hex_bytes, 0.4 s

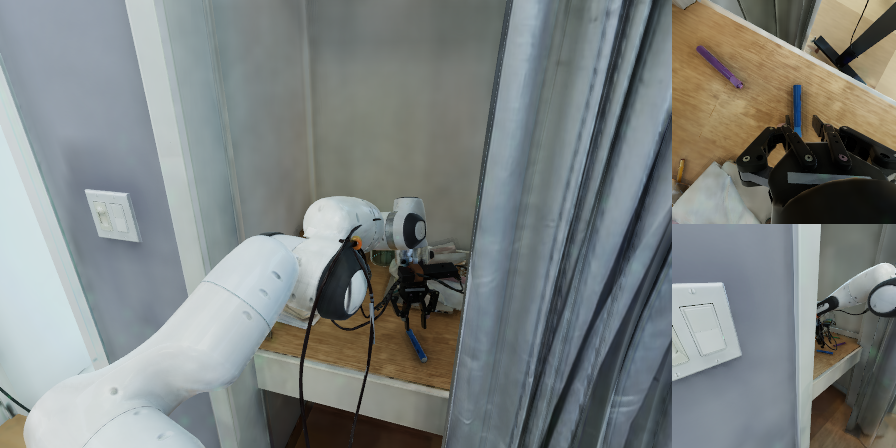R 200 699 836, 5 94 -34, -99 -1 -17, 43. Camera 761, -1 42 91, 100 2 0

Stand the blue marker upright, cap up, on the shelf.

7B881092680080080082F
